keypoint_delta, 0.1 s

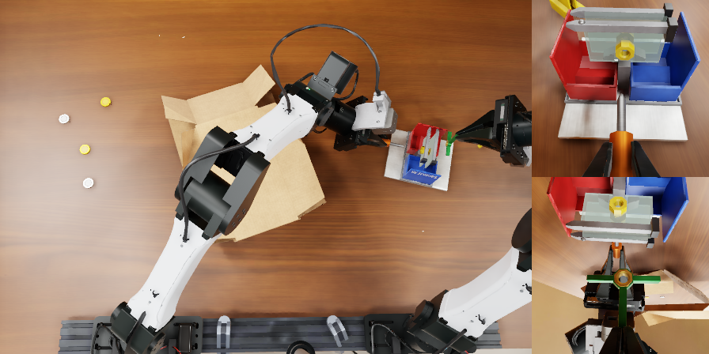R 354 733 308, -68 71 17, -21 3 -98, 4. L 237 846 346, 83 52 -21, -23 -1 -97, 13. Camera 896, 0 95 30, 100 0 0

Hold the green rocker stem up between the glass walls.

R494517511499499498500497507 L500496500503500513497500488
